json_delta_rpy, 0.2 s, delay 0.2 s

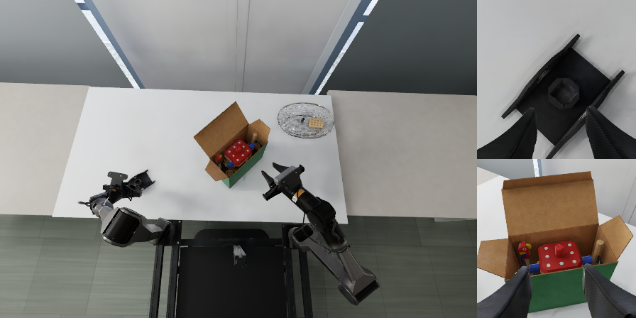R 211 -123 383, 69 57 -44, 64 -77 -1, 43. L 197 482 79, 48 -5 -87, -17 -98 -4, 42. Camera 0 0 1108, 32 -2 -95, 3 -100 3

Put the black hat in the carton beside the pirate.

{"right": {"grip": 0.44}, "left": {"position": {"x": 0.2, "y": 0.6, "z": -1.0}, "rotation": {"roll": 0.1, "pitch": 0.1, "yaw": 0.1}, "grip": 0.43}}
